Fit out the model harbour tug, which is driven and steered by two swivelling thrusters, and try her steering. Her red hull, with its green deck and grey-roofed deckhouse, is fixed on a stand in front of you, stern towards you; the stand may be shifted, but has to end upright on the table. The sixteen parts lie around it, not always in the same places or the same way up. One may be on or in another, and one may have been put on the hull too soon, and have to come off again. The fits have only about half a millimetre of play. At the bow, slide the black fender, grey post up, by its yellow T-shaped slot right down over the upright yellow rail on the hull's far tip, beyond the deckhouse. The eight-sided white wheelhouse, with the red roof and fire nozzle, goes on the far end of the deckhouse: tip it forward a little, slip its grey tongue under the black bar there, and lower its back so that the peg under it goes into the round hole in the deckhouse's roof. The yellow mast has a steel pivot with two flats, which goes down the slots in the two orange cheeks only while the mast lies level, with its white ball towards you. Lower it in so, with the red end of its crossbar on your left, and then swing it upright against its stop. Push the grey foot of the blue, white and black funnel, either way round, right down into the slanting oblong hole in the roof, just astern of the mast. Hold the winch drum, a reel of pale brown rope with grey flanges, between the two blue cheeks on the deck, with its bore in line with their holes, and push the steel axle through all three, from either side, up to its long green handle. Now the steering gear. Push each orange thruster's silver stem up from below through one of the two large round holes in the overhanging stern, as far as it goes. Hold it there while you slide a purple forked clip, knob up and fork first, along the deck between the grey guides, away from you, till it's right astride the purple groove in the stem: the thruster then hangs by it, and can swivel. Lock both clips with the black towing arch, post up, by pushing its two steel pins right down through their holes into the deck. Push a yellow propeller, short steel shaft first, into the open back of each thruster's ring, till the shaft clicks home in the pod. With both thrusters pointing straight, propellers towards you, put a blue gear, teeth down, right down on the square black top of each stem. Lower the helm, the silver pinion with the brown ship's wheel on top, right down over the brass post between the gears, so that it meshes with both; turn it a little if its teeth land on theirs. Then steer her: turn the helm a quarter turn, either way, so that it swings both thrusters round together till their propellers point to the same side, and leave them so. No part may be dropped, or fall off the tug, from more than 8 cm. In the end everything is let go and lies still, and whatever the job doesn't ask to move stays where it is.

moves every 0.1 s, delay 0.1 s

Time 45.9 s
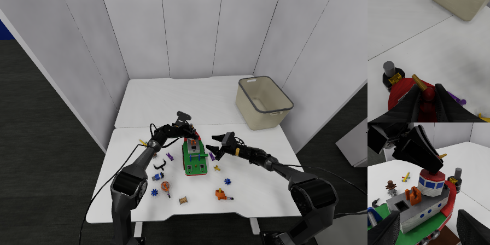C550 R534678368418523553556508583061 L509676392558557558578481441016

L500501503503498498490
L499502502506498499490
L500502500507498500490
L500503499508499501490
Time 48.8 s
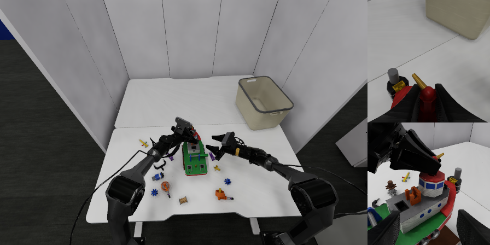C550 R534678368418523553556508583061 L509675391557540572581489442016

L500509498
L500509498
L500509498
L500509498
L500509498
L500509498
L500509498
L500509498
L500509498
L500501498500500501490
L501494497502500500490
L500496499
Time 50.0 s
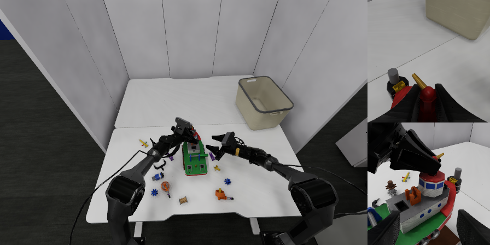C550 R534678368418523553556508583061 L509675391557540572581489442016

L500497500
L501499500
L501501499
L501503499
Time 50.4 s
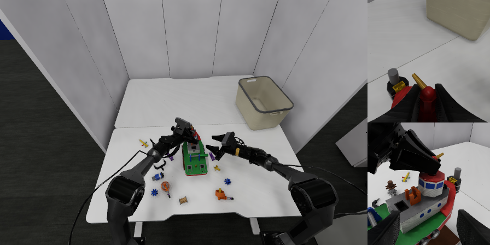C550 R534678368418523553556508583061 L509675391557539572581489442016

L501504499
L501505498
L501507498
L501507498
